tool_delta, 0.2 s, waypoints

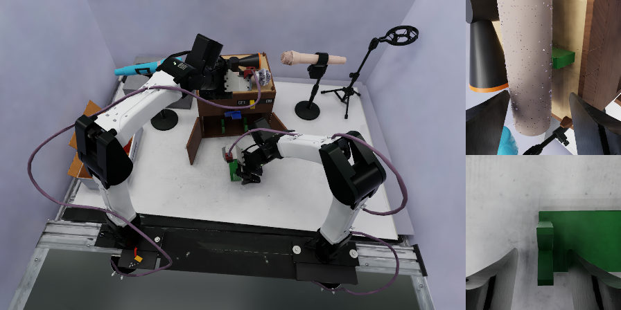R 53 816 426, -63 77 -7, -9 2 100, 47. L -51 570 639, 35 64 68, 6 71 -70, 57. Camera 849, 2 85 53, 100 -2 0

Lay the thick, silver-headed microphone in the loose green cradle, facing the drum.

R530501462500501499501 L498493513500499500501
